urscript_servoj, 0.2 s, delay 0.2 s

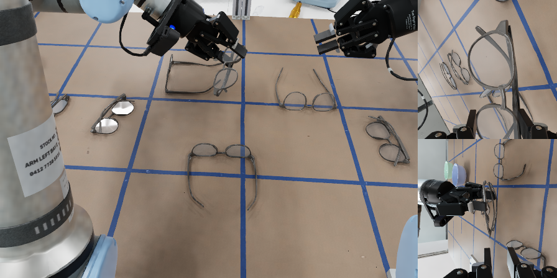R joints 73 -88 118 -91 -32 -37, 463 -133 231, 0 89 -46, 6 -46 -89, 20. L joints -90 -106 -113 -54 38 -151, 512 29 161, -5 -79 -61, 42 54 -73, 48. Camera -134 47 572, 69 4 -72, 6 -100 1
servoj([1.2799, -1.5327, 2.0559, -1.5905, -0.5526, -0.6440]) # right
rq_move(195) # right
servoj([-1.5677, -1.8565, -1.9795, -0.9488, 0.6672, -2.6341]) # left
rq_move(116) # left

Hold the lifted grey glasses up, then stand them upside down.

servoj([1.4256, -1.4861, 2.1226, -1.9306, -0.4943, -0.3784]) # right
rq_move(197) # right
servoj([-1.5825, -1.9155, -1.9501, -0.9176, 0.5439, -3.0351]) # left
rq_move(233) # left
